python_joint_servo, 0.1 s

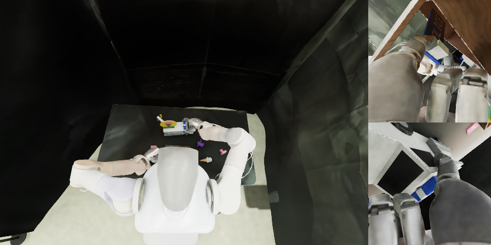R joints 102 -24 -59 81 -39 -30 12, 499 -46 79, -5 58 -81, -100 -10 -1, 73, tips -57 -57 202, -56 -147 200, -22 -78 98, -3 -80 91, 16 -86 80. L joints 61 -65 -26 113 -72 -42 15, 274 77 86, -4 -86 -51, 100 -4 -2, 22, tips -42 81 194, -41 112 195, -25 78 97, -3 80 94, 15 86 83. Camera -11 -22 1219, 44 -1 -90, 1 -100 2
right.servo_j([1.773, -0.424, -1.029, 1.407, -0.672, -0.516, 0.204])
right.gripper.move(0.073)
right.move_thumb(-0.057, -0.057, 0.202)
right.move_index(-0.056, -0.147, 0.200)
right.move_middle(-0.022, -0.078, 0.098)
right.move_ring(-0.003, -0.080, 0.091)
right.move_little(0.016, -0.086, 0.080)
left.servo_j([1.070, -1.133, -0.446, 1.966, -1.256, -0.729, 0.257])
left.gripper.move(0.022)
left.move_thumb(-0.042, 0.081, 0.194)
left.move_index(-0.041, 0.112, 0.195)
left.move_middle(-0.025, 0.078, 0.097)
left.move_ring(-0.003, 0.080, 0.094)
left.move_little(0.015, 0.086, 0.083)

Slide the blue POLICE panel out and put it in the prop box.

right.gripper.move(0.054)
left.servo_j([1.027, -1.079, -0.444, 1.888, -1.224, -0.757, 0.312])
left.gripper.move(0.003)
left.move_ring(-0.003, 0.080, 0.093)
